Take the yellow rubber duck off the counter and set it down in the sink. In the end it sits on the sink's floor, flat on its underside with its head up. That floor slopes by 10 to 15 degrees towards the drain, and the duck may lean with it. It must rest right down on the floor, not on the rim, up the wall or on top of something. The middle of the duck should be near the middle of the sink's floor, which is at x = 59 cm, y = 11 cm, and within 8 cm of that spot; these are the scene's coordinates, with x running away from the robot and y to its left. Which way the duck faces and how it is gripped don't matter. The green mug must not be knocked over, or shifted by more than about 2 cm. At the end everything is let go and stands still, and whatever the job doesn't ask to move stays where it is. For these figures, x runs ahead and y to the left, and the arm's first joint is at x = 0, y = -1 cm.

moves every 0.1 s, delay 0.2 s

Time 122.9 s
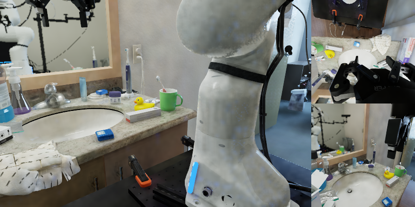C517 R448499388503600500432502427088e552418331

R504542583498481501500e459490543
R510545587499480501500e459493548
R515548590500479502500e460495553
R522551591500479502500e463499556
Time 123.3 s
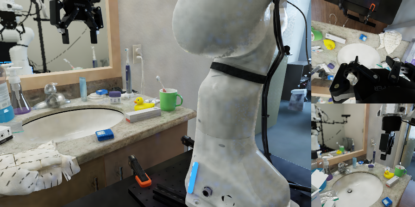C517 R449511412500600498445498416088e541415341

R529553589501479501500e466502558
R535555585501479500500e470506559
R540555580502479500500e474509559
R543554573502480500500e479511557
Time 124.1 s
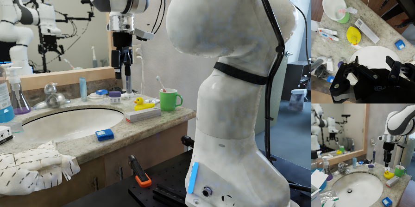C517 R471543456499600498480498402088e526416370

R526527532502489499500e496511529
R516517523502491499500e497508520
R507508516502494500500e498505512
R502501512502496500500
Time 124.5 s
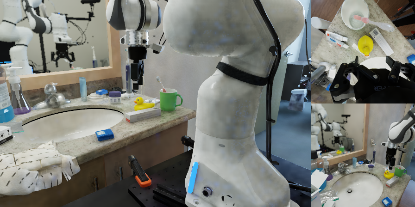C517 R483555466500600498491498400088e524420380

R501498510502497500500
R501497509
R501498509
R501498508
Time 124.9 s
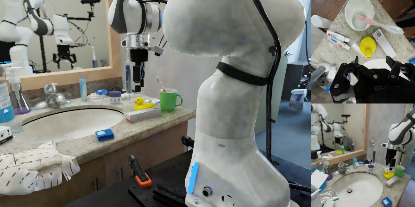C517 R484556468500600499494499400088e524421382

R502499507
R502500505
R502501503
R501501502
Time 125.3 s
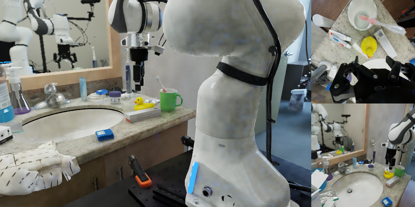C517 R484555469500600500495500400088e524421382

hold
hold
hold
hold
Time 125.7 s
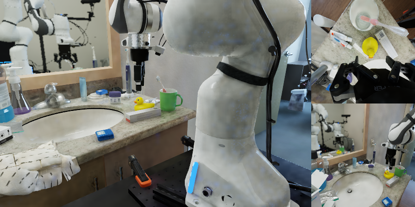C517 R484556470500600500495500400088e524421382

hold
R499514497500500500474
R498529495500500500474
R498530495500500500477
R499533494499500500486
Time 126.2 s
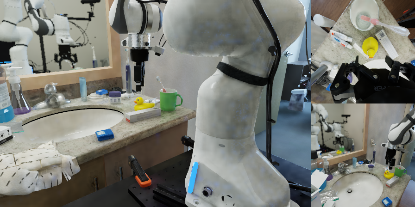C517 R484557470500600500496500400081e523421383

R498531495500500500495
R498523496
R498516496
R499509496
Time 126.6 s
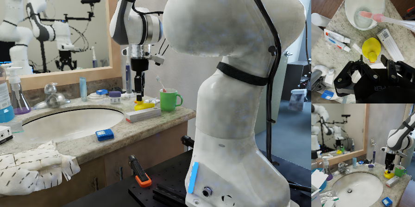C517 R484566470500600500496500400062e521424388

R499504496
R499501496
R499500496
R499500496500501500460
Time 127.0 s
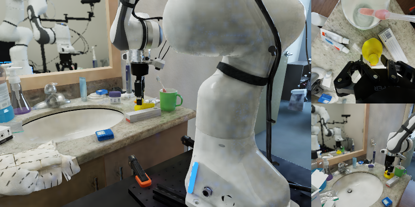C517 R484570470500600500496500400062e520426391

R499500496500501500460
R499500496500501500460
R499499496500501500460
R499499496500501500461
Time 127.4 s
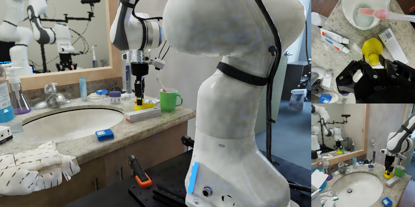C517 R484570470500600500496500400045e520426391

R499498498500501500469
R500499498500501500478
R500499498500501500478
R500499498500501500478
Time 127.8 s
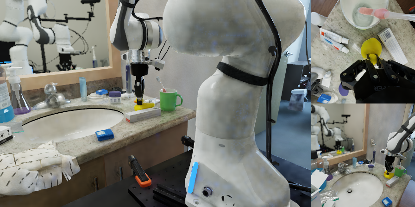C517 R484570469500600500496500400023e520426391

R500499498
R500499498
hold
hold
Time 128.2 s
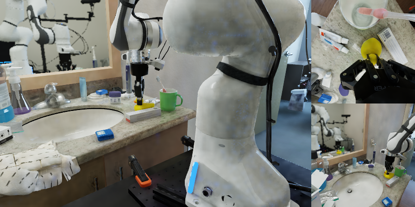C517 R484570469500600500495500400023e520425391

R501488500
R501477500
R501456500
R501439499
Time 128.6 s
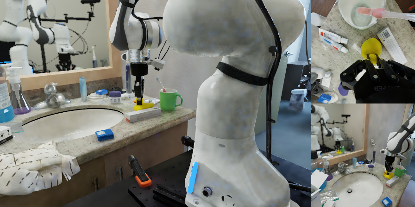C517 R483569469500600501495501400023e521425389

R501448498
R501463498
R501482497
R501496497
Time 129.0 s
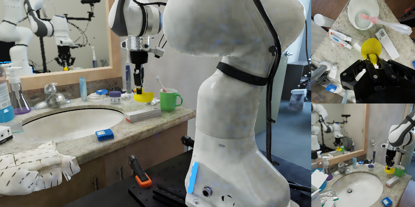C517 R483556469499600502495502400023e523421382

R501502497497500499490
R500502498497500499490
hold
R499500502
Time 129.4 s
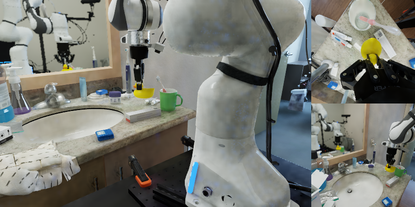C517 R484553468500600502495502400023e525420380

R498499504
R498499504
R498500504
R499501502
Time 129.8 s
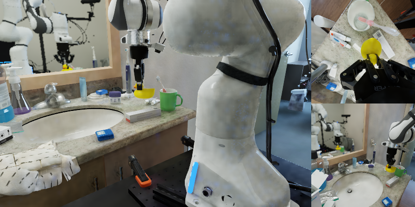C517 R484553468500600500495500400023e525420380

R499502501
hold
hold
hold
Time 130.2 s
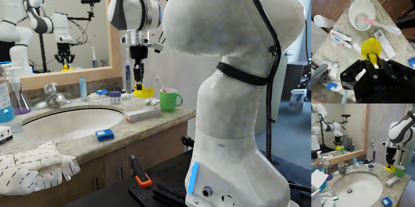C517 R484553469500600500495500400023e524420380

hold
R487499496
R474500492
R461501488
R454503486
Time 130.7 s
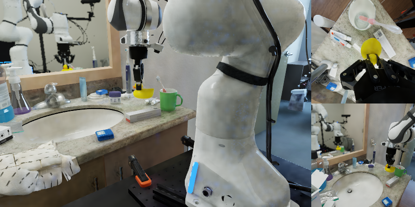C517 R483554469500600500495500400023e524420381

R458505488
R460507489499500499490
R461509490
R465509492
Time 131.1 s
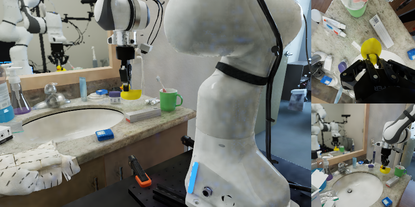C517 R469554464500600500495500400023e521421381

R463511491
R462512490
R465512491
R464515491500500497490
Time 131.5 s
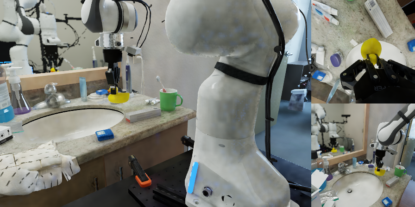C517 R457556460499600498495498400023e517423383

R463518491
R467518493
R467522492
R466525492
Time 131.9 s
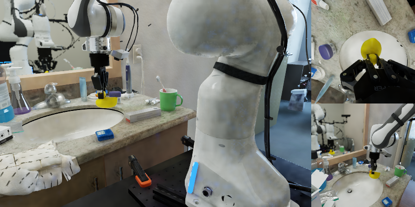C517 R446560455500600497495497400023e511426386

R469524494
R468528495
R468532496502499499490
R471532497
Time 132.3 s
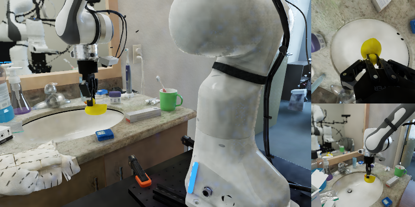C517 R436566451502600496494496400023e505430389

R472537498
R473540498
R476538500502499500490
R478541501
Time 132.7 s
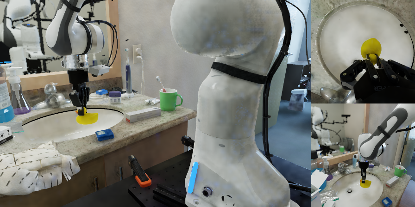C517 R429574448503600495495495400023e500435392

R481541502
R483539504503499500490
R488530505504499500490
R491525507504499500490
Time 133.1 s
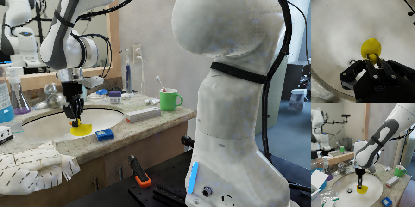C517 R422586445503600494495494400023e493443396

R494521508504499500490
R495519508504499500490
R496517507504499500490
R497515507504499500490
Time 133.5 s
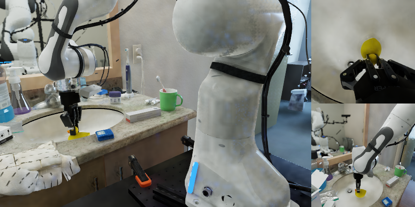C517 R420594444504600493495494400023e489448399

R497513507504499501490
R498512507504499501490
R498512507504499500490
R499512507504499500490
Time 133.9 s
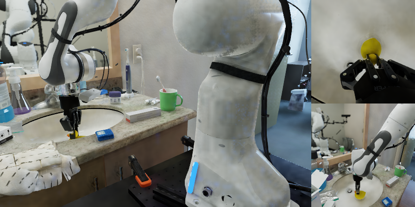C517 R419597444503600493494494400023e487451400

R499510507504499500490
R499507506504499500490
R499505506504499500490
R499503507504499501490
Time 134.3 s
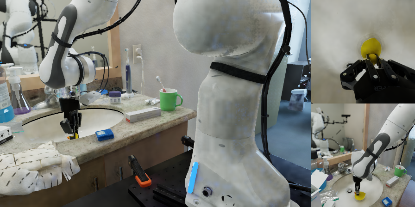C517 R419600444504600493494493400023e487453401

R499502507504498501490
R500502507504498500490
R501502504503499500490
R500502502
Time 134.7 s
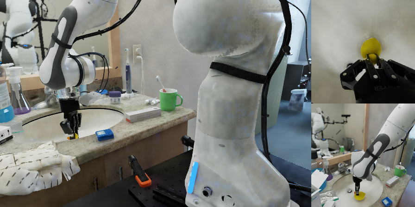C517 R419600444503600494494494400023e486453401

hold
hold
R501500500501500500539
R501500500500500500539
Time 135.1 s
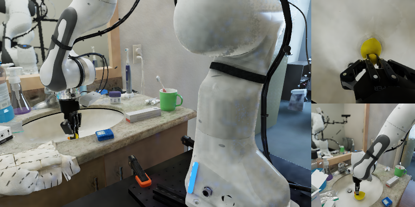C517 R419601446503600497495497400023e486454400

R501500500500500500538
R502500498500500500529
R502500498500500500521
R502500498500500500512
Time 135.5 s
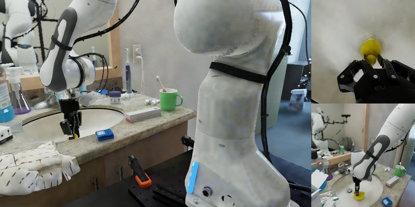C517 R418601446503600497495497400045e485454400

R501499499
hold
hold
hold
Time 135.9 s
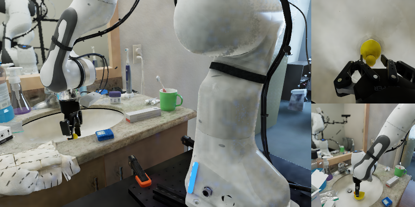C517 R419601446503600497495497400062e486453400

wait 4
R501482499
R501466499
R503444497500500500518
R506428493499500499518
R511419487498500498523
R513415482497500498515
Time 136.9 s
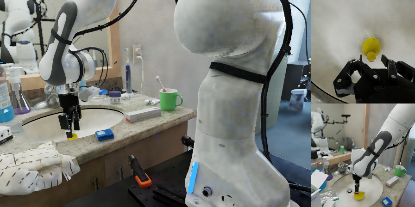C517 R417593447502600499495499400069e488449398

R513439481496501499506
R511465483496501499500
R510488486495500499500
R507501489495500499500
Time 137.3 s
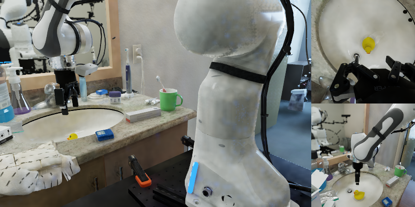C517 R418573447503600501496501400088e495437391

R505505491495500500500
R502503492495500500500
R500501495496500500500
R499500498
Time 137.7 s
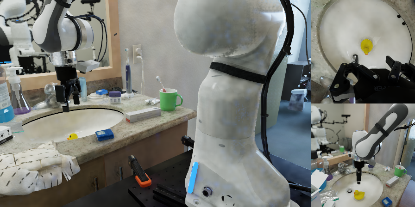C517 R421569444503600500495500400088e497434389

hold
R498499501
R497499502
R497500502
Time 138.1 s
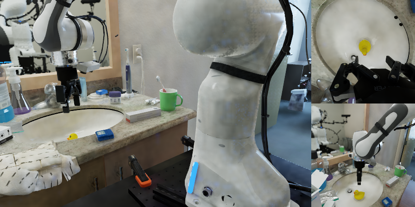C517 R421570443503600497495497400088e498434389

R498500502
R499501501
R499502501
R500502500
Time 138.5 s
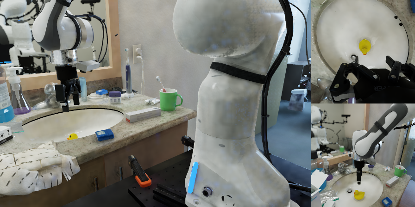C517 R421569443503600497495497400088e498434389

hold
hold
hold
hold
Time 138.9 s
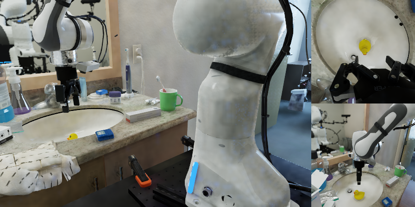C517 R421570443503600496495497400088e497435390

hold
hold
hold
hold
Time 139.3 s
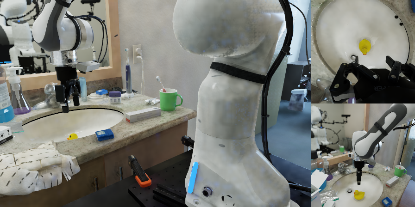C517 R421570443503600496495497400088e497435390

hold
hold
hold
hold
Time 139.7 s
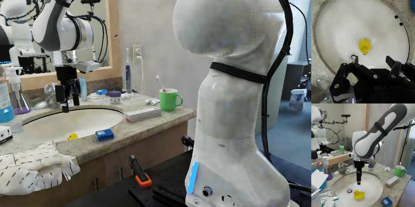C517 R421570443503600496495497400088e497435390

hold
hold
hold
hold
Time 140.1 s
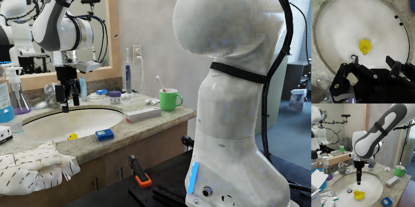C517 R421570443503600496495497400088e497435390

done
